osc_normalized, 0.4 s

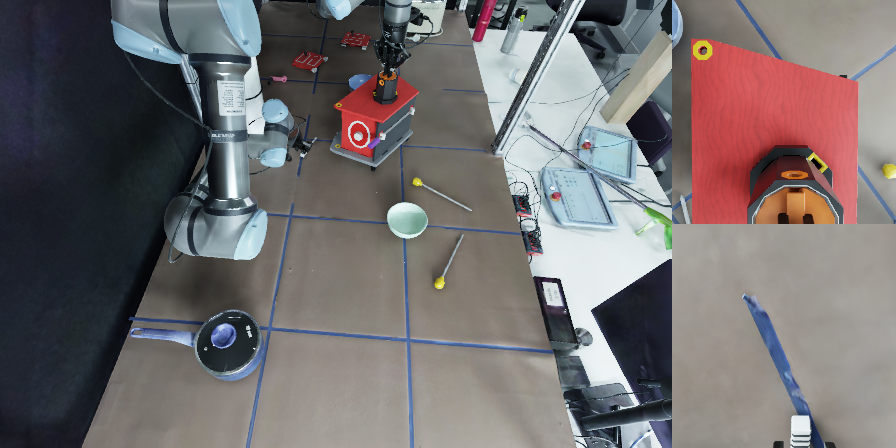R 205 -111 48, 15 42 -89, -93 36 1, 30. L 504 -35 341, -1 -1 -100, 80 -60 0, 12. Camera 404 -1125 1024, -3 57 -82, 100 7 1

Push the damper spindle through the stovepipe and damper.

[0.017, 0.047, -0.100, 0.000, 0.000, 0.000, 0.32, 0.000, -0.001, -0.013, 0.000, 0.000, 0.000, 1.00]
